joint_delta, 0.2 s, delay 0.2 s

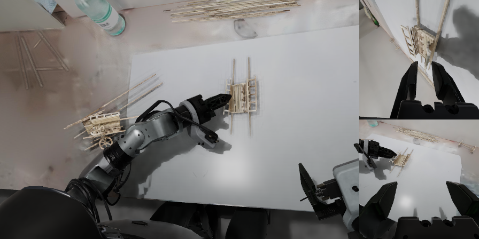R joints 10 -38 -68 -50 14 74 85, 175 -275 179, 74 33 -58, 40 -92 -1, 82. L joints -45 21 -42 4 77 -20 -34, 312 -77 38, 50 -67 -55, 4 66 -75, 22. Camera 145 -187 685, 16 31 -94, 7 -95 -30

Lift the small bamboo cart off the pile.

L510513510471490495484503
